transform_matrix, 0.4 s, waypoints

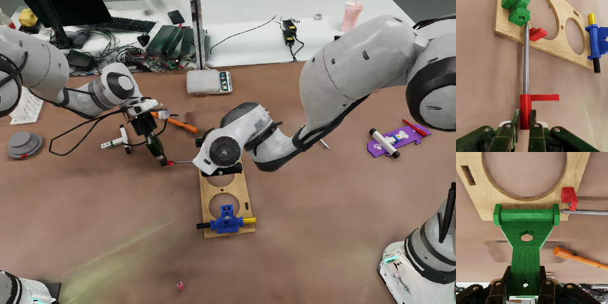R 442 -23 115, 71 1 -70, -3 100 -1, 34. L 425 167 34, -63 -36 -69, -74 -2 68, 15. Camera -202 3 857, 62 -6 -79, -10 -99 0
right matrix: -0.703 -0.034 0.710 0.442 -0.035 0.999 0.014 -0.023 -0.710 -0.015 -0.704 0.115; gripper: 0.034
left matrix: 0.256 -0.735 -0.627 0.425 -0.934 -0.021 -0.357 0.167 0.250 0.677 -0.692 0.034; gripper: 0.015

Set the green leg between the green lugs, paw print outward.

right matrix: -0.702 -0.040 0.711 0.440 -0.036 0.999 0.021 -0.018 -0.711 -0.011 -0.703 0.116; gripper: 0.000
left matrix: 0.261 -0.738 -0.622 0.430 -0.931 -0.021 -0.365 0.177 0.256 0.675 -0.692 0.031; gripper: 0.000
